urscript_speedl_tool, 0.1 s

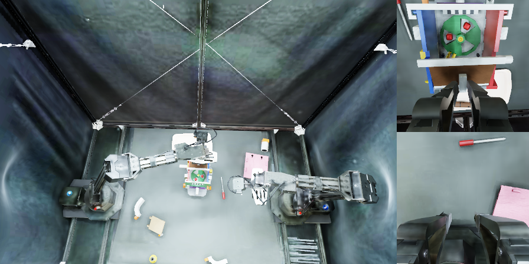R 280 1083 233, 1 100 0, 2 0 100, 32. L 23 1080 372, 0 98 19, -100 -2 7, 9. Camera 1254, 2 90 44, 100 -2 0

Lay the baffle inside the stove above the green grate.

speedl(in_tool([0.000, 0.000, 0.000, 0.00, 0.00, 0.00]), a=5) # right
rq_move(127) # right
speedl(in_tool([0.008, 0.003, 0.029, 0.00, -0.08, 0.04]), a=5) # left
rq_move(255) # left
